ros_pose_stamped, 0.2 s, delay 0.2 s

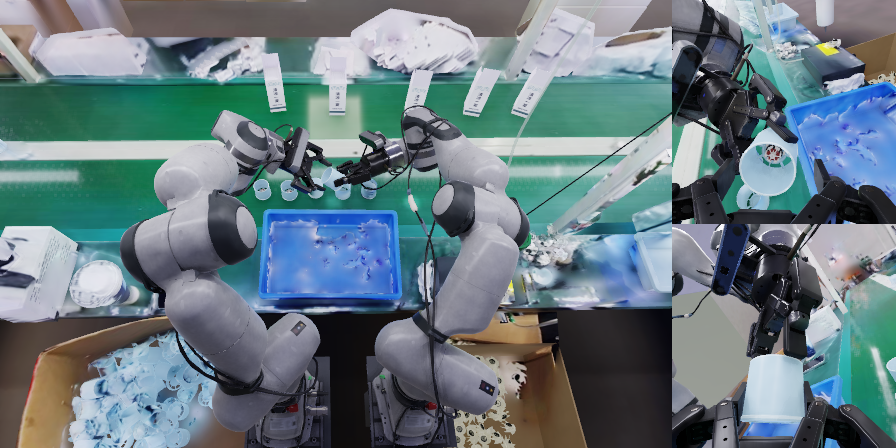R 559 28 225, -43 91 0, 74 35 -57, 56. L 560 48 241, -8 -79 -60, -95 25 -20, 80. Camera -107 46 1220, 46 -2 -89, -2 -100 1
right_pose: {position: {x: 0.5594, y: 0.0279, z: 0.2247}, orientation: {x: -0.540, y: -0.454, z: -0.183, w: 0.685}}
right_gripper: {position: 0.0559}
left_pose: {position: {x: 0.5598, y: 0.0483, z: 0.2405}, orientation: {x: 0.511, y: -0.735, z: 0.339, w: 0.290}}
left_gripper: {position: 0.0797}

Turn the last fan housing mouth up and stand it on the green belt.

right_pose: {position: {x: 0.5593, y: 0.0279, z: 0.2248}, orientation: {x: -0.539, y: -0.454, z: -0.183, w: 0.685}}
right_gripper: {position: 0.0158}
left_pose: {position: {x: 0.5614, y: 0.0405, z: 0.2381}, orientation: {x: 0.507, y: -0.733, z: 0.346, w: 0.293}}
left_gripper: {position: 0.0799}
